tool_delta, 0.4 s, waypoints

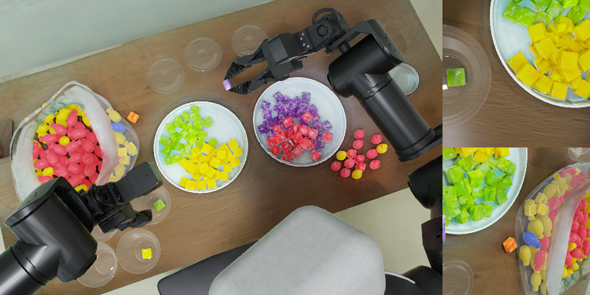R 22 946 374, -75 64 -17, -41 -24 88, 19. L -170 983 109, 27 95 15, 49 0 -87, 35. Camera 1105, 0 97 23, 100 0 0

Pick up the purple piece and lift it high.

R548498496503542560495 L500500500500500500501
